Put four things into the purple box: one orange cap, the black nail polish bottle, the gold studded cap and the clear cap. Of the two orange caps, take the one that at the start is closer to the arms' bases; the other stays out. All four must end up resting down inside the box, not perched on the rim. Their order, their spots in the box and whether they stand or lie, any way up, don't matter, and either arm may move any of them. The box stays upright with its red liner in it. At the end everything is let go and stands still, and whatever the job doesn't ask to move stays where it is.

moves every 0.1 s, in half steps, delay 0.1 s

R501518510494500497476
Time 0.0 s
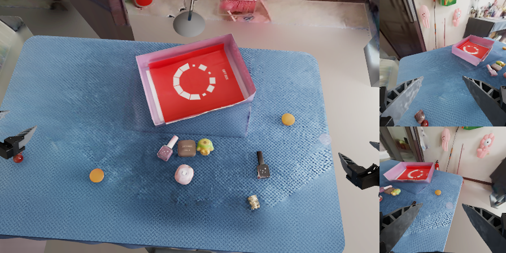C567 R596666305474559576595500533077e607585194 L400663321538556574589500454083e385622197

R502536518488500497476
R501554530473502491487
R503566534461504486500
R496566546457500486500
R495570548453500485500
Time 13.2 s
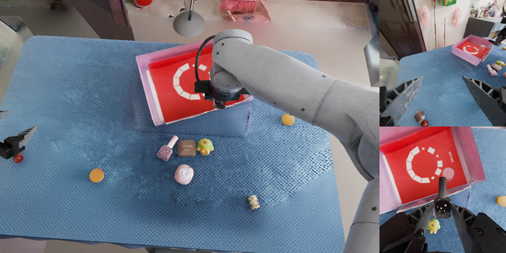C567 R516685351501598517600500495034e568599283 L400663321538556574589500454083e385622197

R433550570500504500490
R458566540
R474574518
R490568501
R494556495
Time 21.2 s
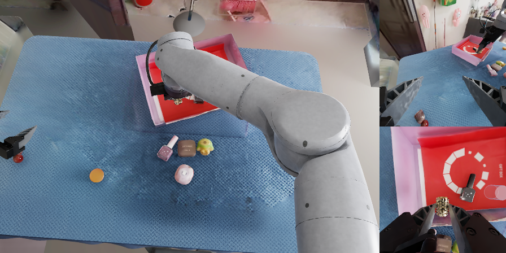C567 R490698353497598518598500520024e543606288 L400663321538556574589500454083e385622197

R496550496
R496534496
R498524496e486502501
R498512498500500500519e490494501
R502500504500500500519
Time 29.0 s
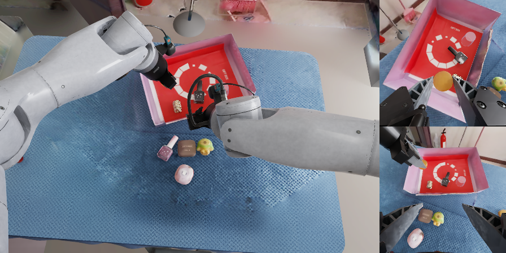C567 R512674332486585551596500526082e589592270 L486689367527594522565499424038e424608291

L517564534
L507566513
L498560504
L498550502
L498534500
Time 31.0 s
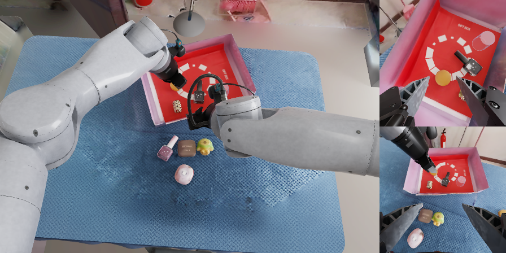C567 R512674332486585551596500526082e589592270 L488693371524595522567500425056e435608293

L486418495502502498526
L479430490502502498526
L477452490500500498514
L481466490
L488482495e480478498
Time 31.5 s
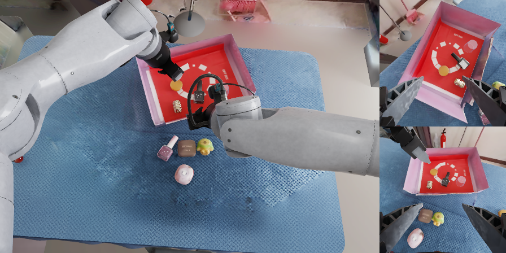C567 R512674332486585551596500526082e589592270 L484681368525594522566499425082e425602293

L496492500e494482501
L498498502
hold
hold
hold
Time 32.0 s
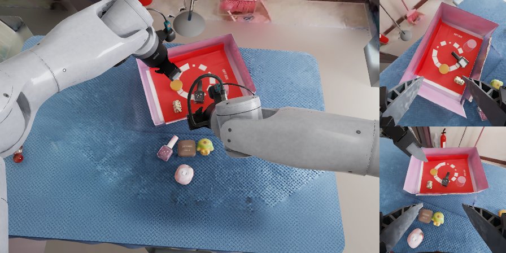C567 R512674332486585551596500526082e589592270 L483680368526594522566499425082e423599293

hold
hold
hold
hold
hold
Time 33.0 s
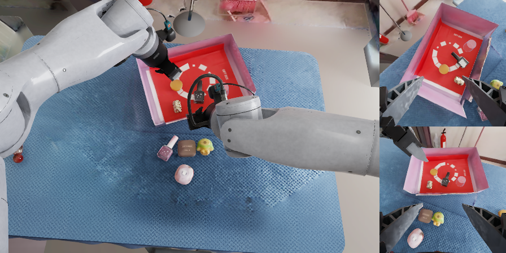C567 R512674332486585551596500526082e589592270 L483680368526594522566499425082e423599293

done
